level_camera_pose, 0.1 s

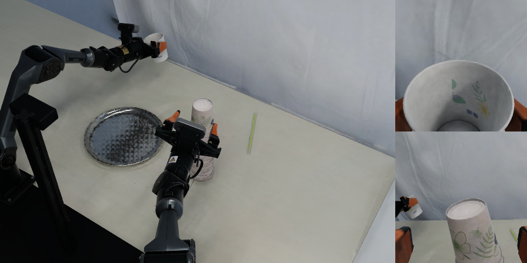R -5 918 903, 24 6 97, 94 24 -25, 92. L -144 1054 1413, 64 27 72, 76 -32 -57, 71. Camera 1215, 0 72 69, 100 0 0
R499729476524506597594524475092 L464764603564527572576468443071

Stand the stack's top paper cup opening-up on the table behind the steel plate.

R499732476524509597596514475092 L465765603561530573579481442060
